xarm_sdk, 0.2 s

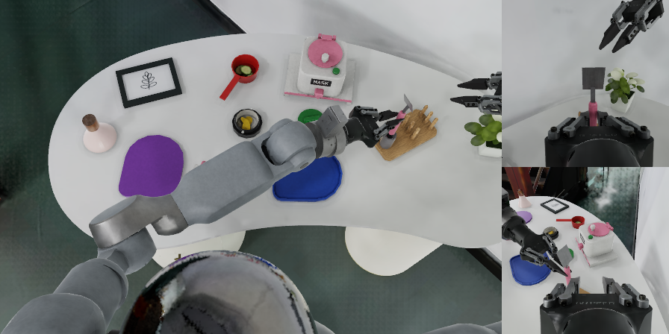R 563 -424 242, 37 68 -64, 88 -48 0, 35. L 552 -326 151, 44 -84 -32, -89 -46 0, 14. Camera 2 -20 1143, 39 2 -92, 4 -100 0
right.set_servo_cartesian([563.4, -424.3, 242.4, 179.8, -50.4, 61.6])
right.set_gripper_position(295)
left.set_servo_cartesian([552.2, -326.3, 150.5, 179.8, -71.1, -62.3])
left.set_gripper_position(115)

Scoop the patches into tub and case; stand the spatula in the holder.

right.set_servo_cartesian([563.2, -424.4, 242.5, 179.8, -50.4, 61.6])
right.set_gripper_position(300)
left.set_servo_cartesian([551.8, -326.7, 145.4, 180.0, -71.2, -62.6])
left.set_gripper_position(0)
